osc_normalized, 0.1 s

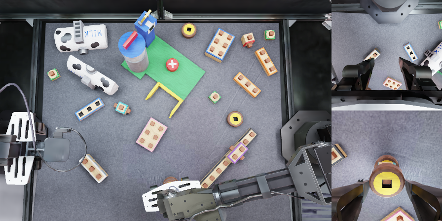R -134 -25 73, -1 0 -100, -25 97 0, 53. L -9 304 199, 0 -1 -100, 100 -1 0, 53. Camera 2 -9 844, 12 0 -99, 0 -100 0

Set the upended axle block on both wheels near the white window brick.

[0.000, 0.004, 0.035, 0.000, 0.000, 0.000, -1.00, 0.000, 0.000, 0.000, 0.000, 0.000, 0.000, -1.00]
